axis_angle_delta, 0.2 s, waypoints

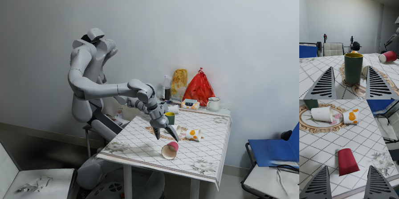R 587 -264 119, 27 32 -91, 95 -25 19, 119. L 437 155 76, 92 -38 -7, -38 -93 4, 98. Camera 958 -1612 868, -32 88 -34, 94 34 0

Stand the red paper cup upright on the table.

right position: 0.0 0.0 0.0
left position: 0.0 -0.5 -0.1; rotation: 0.48 -0.49 -0.72 2.0; gripper: 9.8
